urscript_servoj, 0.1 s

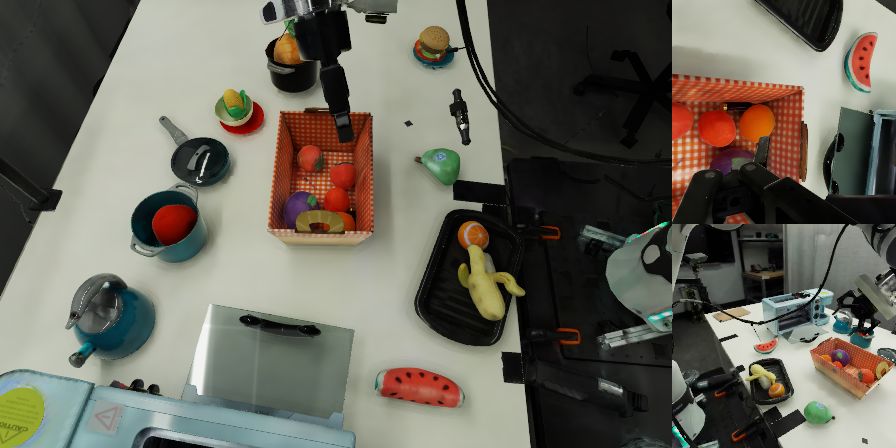R joints -21 30 -2 -85 25 83 -37, 560 -107 235, -30 57 -77, -8 79 61, 89. Camera 551 312 748, 2 -46 -89, -100 -8 2
servoj([-0.3708, 0.5247, -0.0283, -1.4769, 0.4379, 1.4544, -0.6499])
rq_move(0)

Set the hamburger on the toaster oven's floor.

servoj([-0.3928, 0.6365, -0.0633, -1.2824, 0.2326, 1.3248, -0.7823])
